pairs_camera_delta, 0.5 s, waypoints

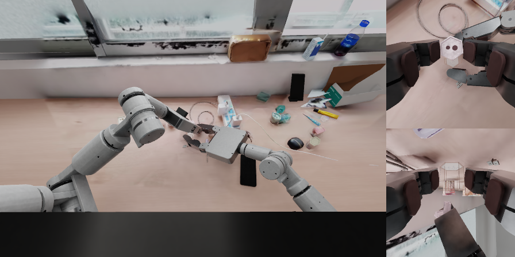R -17 23 930, -74 -19 65, -58 68 -45, 55. L -11 -18 879, 31 13 94, 76 56 -33, 42. Base. Head 0 58. Camera 822, 0 -53 -85

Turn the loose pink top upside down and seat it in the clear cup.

R: position x=+0 y=+0 z=+0 grip=-1 | L: position x=+0 y=+5 z=+5 rotation rx=-0.1 ry=-0.1 rz=-0.2 grip=-1 | base forward=+0 left=+0 turn_left=+0.0 | head pan=+0.0 tilt=-0.1
